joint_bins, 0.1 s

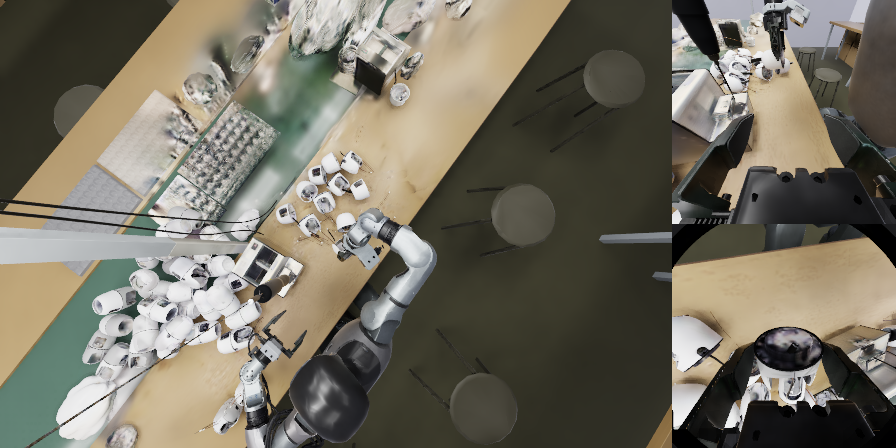R joints -60 -104 60 -4 -25 -73 32, 159 -227 122, -9 30 -95, 22 94 27, 69. L joints -14 78 -21 -30 -52 1 -56, 159 49 151, -10 -95 -29, -100 10 3, 81. Camera 202 -209 997, 5 -7 -100, -79 -61 0

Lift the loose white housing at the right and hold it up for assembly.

124 135 119 109 110 130 116 88 127 128 128 129 128 128 128 254
